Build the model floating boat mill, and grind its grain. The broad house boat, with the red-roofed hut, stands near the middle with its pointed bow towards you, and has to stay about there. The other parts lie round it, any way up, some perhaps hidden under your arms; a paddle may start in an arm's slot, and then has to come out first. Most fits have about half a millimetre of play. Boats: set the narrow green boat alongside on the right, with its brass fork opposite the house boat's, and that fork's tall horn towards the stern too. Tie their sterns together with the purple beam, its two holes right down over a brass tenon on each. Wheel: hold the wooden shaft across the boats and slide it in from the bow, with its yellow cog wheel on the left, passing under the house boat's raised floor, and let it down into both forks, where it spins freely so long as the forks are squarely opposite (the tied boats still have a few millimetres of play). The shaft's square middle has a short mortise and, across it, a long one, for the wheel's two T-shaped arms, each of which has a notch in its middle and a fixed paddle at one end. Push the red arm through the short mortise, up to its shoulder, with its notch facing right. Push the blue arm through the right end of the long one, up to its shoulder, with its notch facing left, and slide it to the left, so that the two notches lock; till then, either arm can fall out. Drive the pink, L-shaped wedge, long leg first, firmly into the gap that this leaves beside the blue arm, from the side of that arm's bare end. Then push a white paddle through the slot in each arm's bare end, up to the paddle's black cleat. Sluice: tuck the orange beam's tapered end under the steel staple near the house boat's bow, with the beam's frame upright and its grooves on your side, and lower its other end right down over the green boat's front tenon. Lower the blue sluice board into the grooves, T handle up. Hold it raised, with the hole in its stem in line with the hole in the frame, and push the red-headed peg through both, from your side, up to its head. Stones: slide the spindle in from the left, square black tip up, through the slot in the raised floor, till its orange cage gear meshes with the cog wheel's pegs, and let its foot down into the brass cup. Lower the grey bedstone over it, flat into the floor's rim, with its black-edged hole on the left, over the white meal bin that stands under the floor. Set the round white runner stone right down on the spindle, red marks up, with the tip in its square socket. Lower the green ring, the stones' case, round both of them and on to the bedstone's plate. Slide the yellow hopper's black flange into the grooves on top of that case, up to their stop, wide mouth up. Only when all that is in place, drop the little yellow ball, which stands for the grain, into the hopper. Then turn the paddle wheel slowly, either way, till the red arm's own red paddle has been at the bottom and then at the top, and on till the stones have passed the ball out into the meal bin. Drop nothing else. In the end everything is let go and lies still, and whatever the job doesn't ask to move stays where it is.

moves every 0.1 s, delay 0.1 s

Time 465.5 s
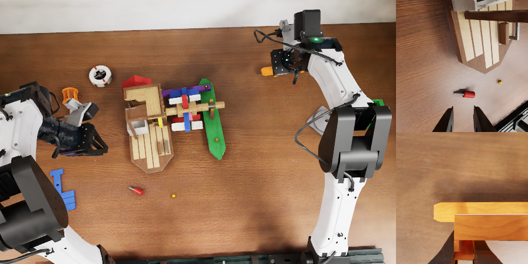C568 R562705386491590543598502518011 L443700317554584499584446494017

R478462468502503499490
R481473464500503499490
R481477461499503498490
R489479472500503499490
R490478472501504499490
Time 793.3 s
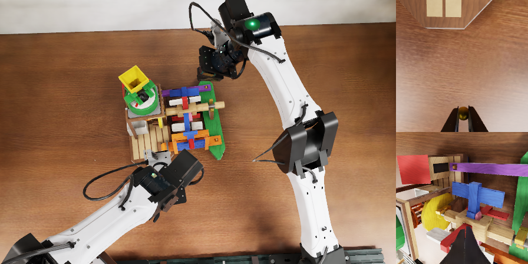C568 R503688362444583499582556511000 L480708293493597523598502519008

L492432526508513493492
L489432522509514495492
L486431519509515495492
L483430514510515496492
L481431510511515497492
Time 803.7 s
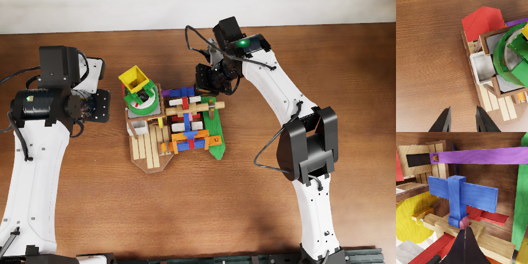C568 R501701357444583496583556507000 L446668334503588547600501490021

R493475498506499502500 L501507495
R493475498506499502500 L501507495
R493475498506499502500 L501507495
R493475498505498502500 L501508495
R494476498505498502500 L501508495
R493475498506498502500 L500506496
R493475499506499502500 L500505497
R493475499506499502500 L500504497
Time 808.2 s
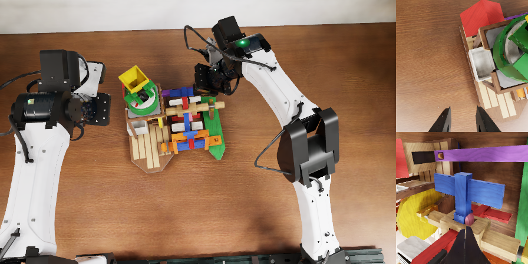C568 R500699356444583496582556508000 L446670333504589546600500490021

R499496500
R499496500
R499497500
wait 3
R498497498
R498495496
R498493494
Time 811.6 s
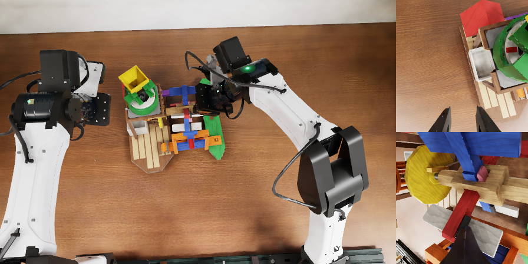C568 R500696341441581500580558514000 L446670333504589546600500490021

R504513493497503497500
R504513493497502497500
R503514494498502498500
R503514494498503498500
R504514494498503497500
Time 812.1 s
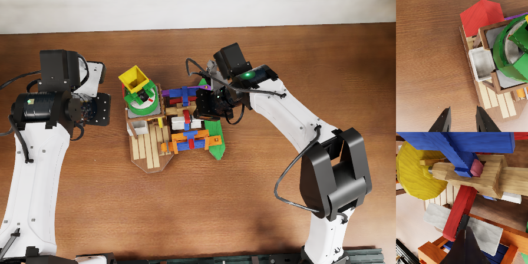C568 R500699339441581499580558514000 L446670333504589546600500490021

R504514494498503497500
R504515495498503497500
R504513497498503497500
R504511498498503497500
R504509499498503497500
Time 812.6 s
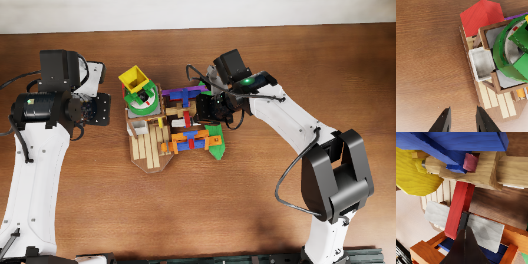C568 R500700337441581499580558514000 L446670333504589546600500490021

R504508499498503497500
R504508499498502497500
R504508500498502497500
R504508500498502497500
R504508500498503497500
R504508500498503497500
R504508499498503497500
R504508499498502497500
R504508500498502497500
R504508500498502497500
R504508500498503497500
R504508500498503497500
R504508499498503497500
R504508500498502497500
R504508499498502497500
R504508500498502497500
R504508500498503497500
R504508500498503497500
R504508499498503497500
R504508500498502497500
R504508499498502497500
R504508500498502497500
R508496502499502498500
R512484505
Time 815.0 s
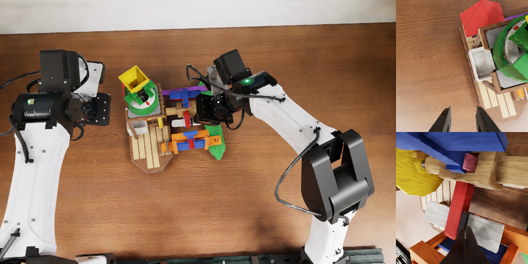C568 R501701337441581499580558513000 L446670333504589546600500490021

R514475512
R512467522503502501500
R509462534503502503500
R505462541502502504500
R498470549501501506500
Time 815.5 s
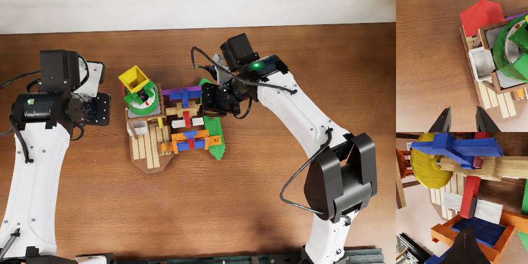C568 R504684342441580500580559513000 L446670333504589546600500490021

R497487549497501506500
R498511548495501506500
R500525548495501507500
R502528532495501505500
R501534525495500505500
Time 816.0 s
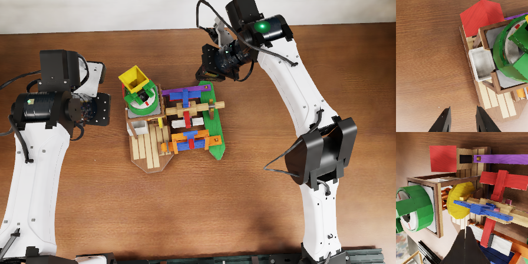C568 R502679358434575500575565512000 L446670333504589546600500490021

R499534522497500504500
R498534523498500504500
R497536517497501503500
R496534512496501502500
R496532506495501501500
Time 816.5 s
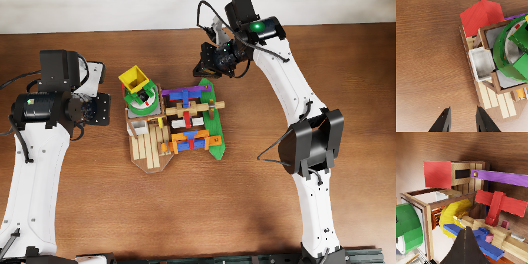C568 R499685365429571501570570515000 L446670333504589546600500490021

R498535502493502499500
R501537499492502498500
R501535495491502498500
R500530493492502498500
R499524492494502499500
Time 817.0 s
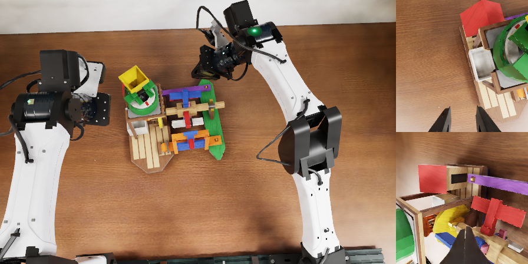C568 R499691365429571500570570514000 L446670333504589546600500490021

R498517491495502499500
R498508492496502499500
R499500495
hold
R501502499
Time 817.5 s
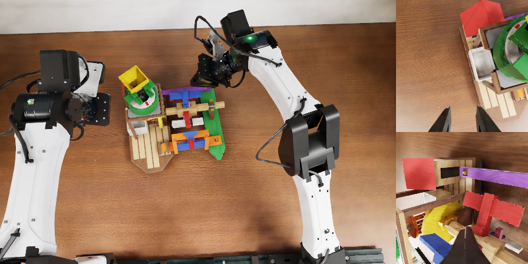C568 R498695362430571497570570511000 L446670333504589546600500490021

R501505499
R501505499
R501505499
R501504499
R501504499
R501505499
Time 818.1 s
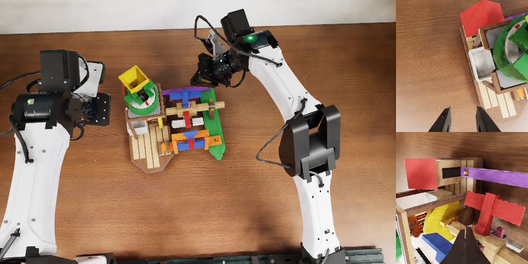C568 R498695362430571498570570511000 L446670333504589546600500490021

R501504500
R501503500
R501502500
R501502500
R501502500
R501502500
R501502500
hold
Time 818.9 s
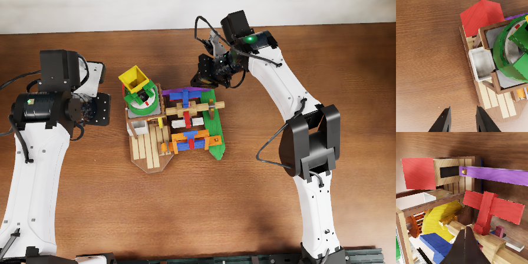C568 R498696362430571497571570509000 L446670333504589546600500490021

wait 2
R500501498
R500501495
R500501492
R499500492
R499500492
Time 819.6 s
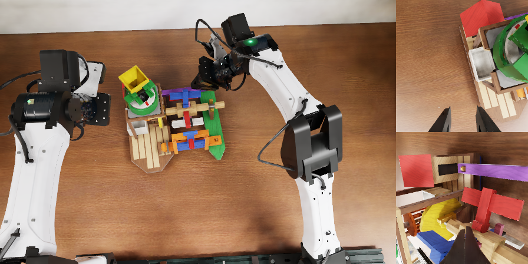C568 R498696360430571497571570509000 L446670333504589546600500490021

R500501491
R500502491500500500500
R500502493
R500500493
R500499493
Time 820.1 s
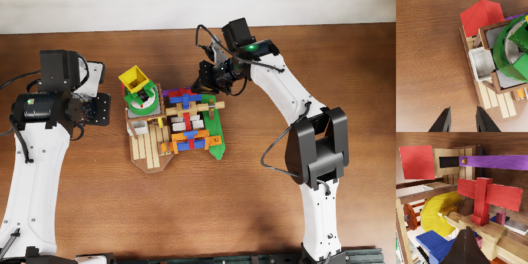C568 R499696357429571498570571509000 L446670333504589546600500490021

R500498492
R500497492
R500498492
R500499492
R500500492
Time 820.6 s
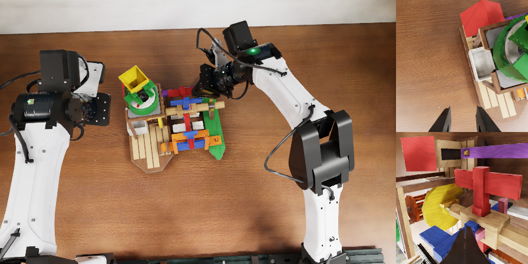C568 R499695354429571498570571509000 L446670333504589546600500490021

R501500491
R501500492
R501501492
R501502492
R501502492
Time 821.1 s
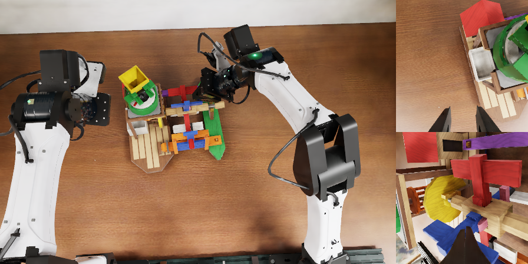C568 R500694350429570498570571509000 L446670333504589546600500490021

R500503491
R500503491
R501503492
R501504492
R501505492
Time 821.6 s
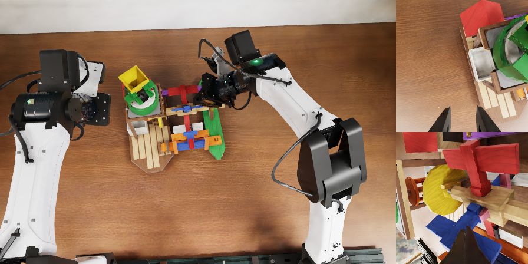C568 R500694347429570498570571509000 L446670333504589546600500490021

R501505492
R501506492
R501506493
R501506493
R501507493
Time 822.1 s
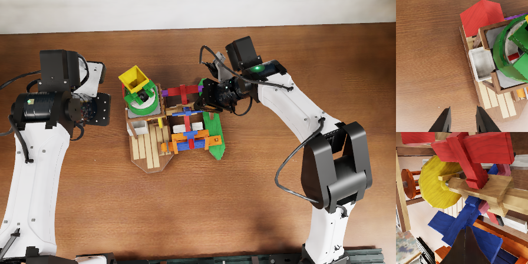C568 R500695344429570498570571509000 L446670333504589546600500490021

R501507493
R501508493
R501508493
R501509493
R501509493
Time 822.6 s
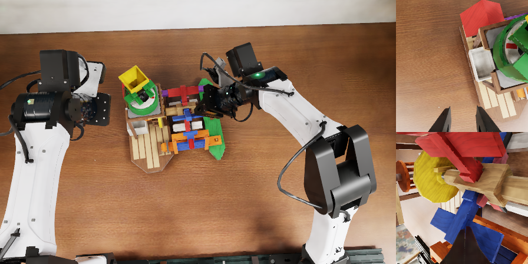C568 R501697341429570498570571510000 L446670333504589546600500490021

R501509494
R501510494
R501510494
R501511495
R501511495
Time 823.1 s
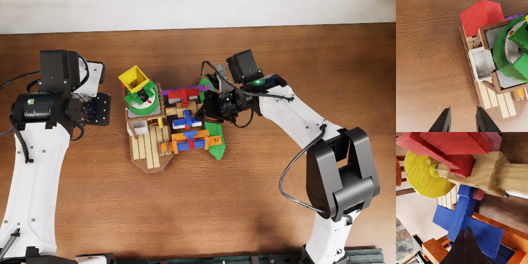C568 R501699338429570498570571510000 L446670333504589546600500490021

R501511495
R501509497
R501506498
R500504500
R500504500
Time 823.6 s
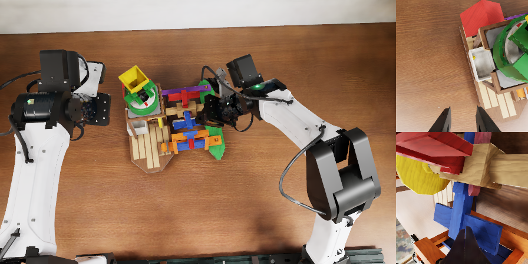C568 R501701337429570498570571509000 L446670333504589546600500490021

R500504500
R500504500
R500504500
R500504500
R500504500
R500504500
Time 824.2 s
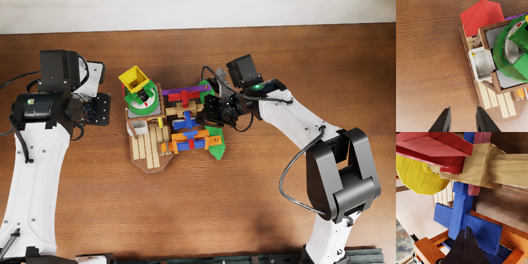C568 R501701337429570498570571509000 L446670333504589546600500490021

R501503500
R501503500
R500503500
R501503500
R501503500
R500503500
R500503500
R501503500
R500503500
R500503500
R500503500
R500503500
R500503500
R500503500
R500503500
R507494502
R514485504
R520476509501498499500
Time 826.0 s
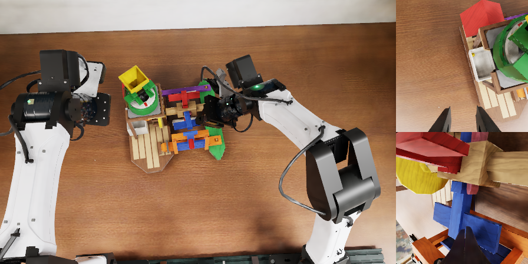C568 R502702336430572496571570508000 L446670333504589546600500490021

R522464520505496501500
R525456533509492503500
R527457537510489504500
R518470543509489505500
R508483545508491505500
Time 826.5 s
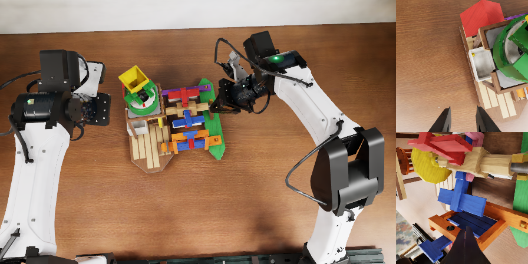C568 R513687343433574491573568511000 L446670333504589546600500490021

R493495545505496504500
R483502542503500504500
R482504535501503503500
R479509528497505503500
R476510523496506502500
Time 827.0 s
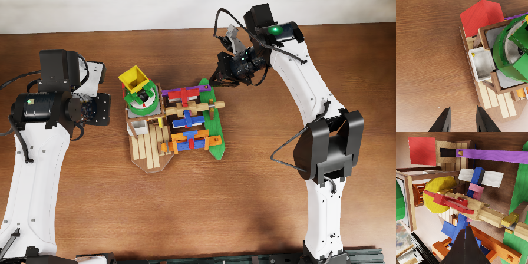C568 R510687358432573495571568516000 L446670333504589546600500490021

R476512519496506502500
R479514514497505502500
R484514509497504501500
R488513506497503500500
R491514504497502500500
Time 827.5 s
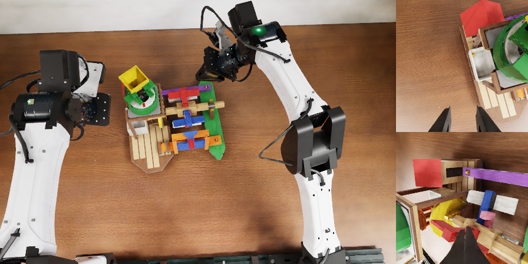C568 R501690363430571498571570511000 L446670333504589546600500490021

R494514501
R497514498
R498516493496501499500
R498510492
R498502492
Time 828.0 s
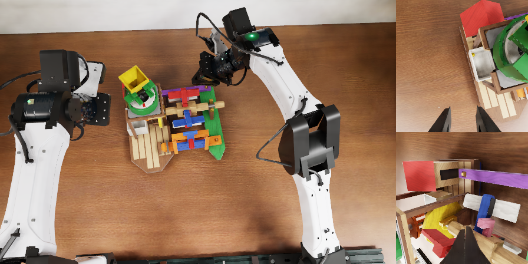C568 R499696363430572497571570509000 L446670333504589546600500490021

R499495494
R500488496
R500486499503500501500
R500486500503500501500
R500488500
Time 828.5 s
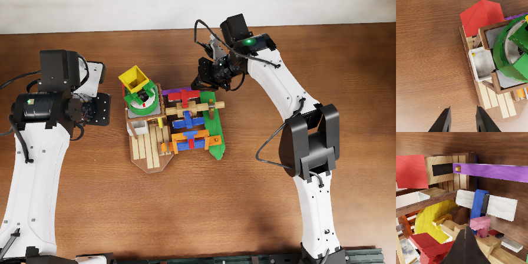C568 R498698361431572496572569508000 L446670333504589546600500490021

R500489500
R500489500
R500489500
R500489500
R500489500
R500490500
R500493500
R500498500
R499501500
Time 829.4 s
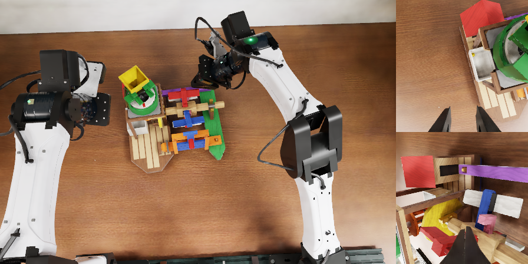C568 R499695361430572498571570509000 L446670333504589546600500490021

R499501500
hold
R500501497
R500502494
R500502491
R500500492
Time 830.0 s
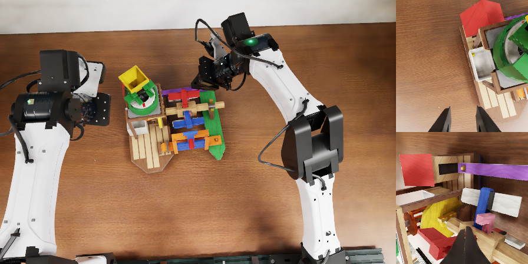C568 R499696360430572498571570509000 L446670333504589546600500490021

R500499492
R500500492
R500501491
R500502493
R500501493
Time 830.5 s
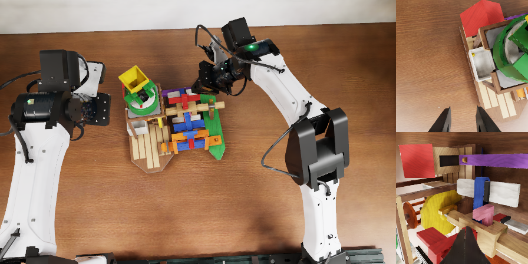C568 R499696356430571498571570510000 L446670333504589546600500490021

R501499493
R501499494
R501498494
R501498493
R501499494
